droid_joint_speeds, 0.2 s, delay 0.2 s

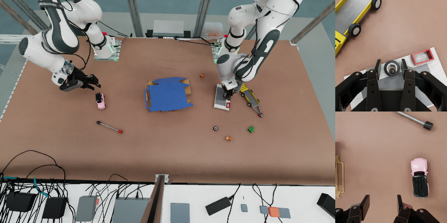R joints 4 -11 0 -146 26 133 -24, 436 -430 195, 1 33 -94, 16 -93 -33, 50. L joints 11 12 -24 -151 80 144 -146, 415 497 39, 28 47 -84, 85 -52 0, 44. Camera 839 28 932, -32 0 -95, -2 100 1

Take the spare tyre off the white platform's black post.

[0.00, 0.00, 0.00, 0.00, 0.00, 0.00, 0.00, 0.43, -0.01, 0.01, 0.00, 0.01, -0.02, -0.03, 0.02, 0.96]
